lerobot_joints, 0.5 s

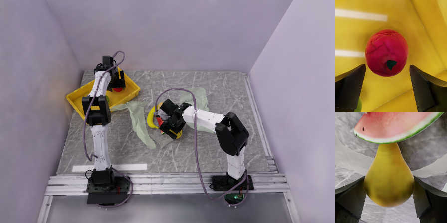R joints 45 115 82 -46 -3 -12, 267 -29 37, 11 18 -98, 85 -53 0, 68. L joints 3 145 133 -51 2 -6, 566 329 49, 45 -1 -89, 14 -99 8, 75. Camera -145 56 970, 51 -4 -86, -2 -100 4
{"right_j1.pos": 45.4, "right_j2.pos": 114.8, "right_j3.pos": 82.1, "right_j4.pos": -45.6, "right_j5.pos": -3.1, "right_j6.pos": -11.9, "right_grip.pos": 79, "left_j1.pos": 3.0, "left_j2.pos": 145.2, "left_j3.pos": 132.7, "left_j4.pos": -51.0, "left_j5.pos": 2.0, "left_j6.pos": -6.1, "left_grip.pos": 87}

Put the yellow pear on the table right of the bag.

{"right_j1.pos": 45.5, "right_j2.pos": 112.5, "right_j3.pos": 86.5, "right_j4.pos": -51.7, "right_j5.pos": -2.7, "right_j6.pos": -11.7, "right_grip.pos": 51, "left_j1.pos": 1.3, "left_j2.pos": 136.2, "left_j3.pos": 133.2, "left_j4.pos": -55.3, "left_j5.pos": 2.3, "left_j6.pos": -2.3, "left_grip.pos": 97}
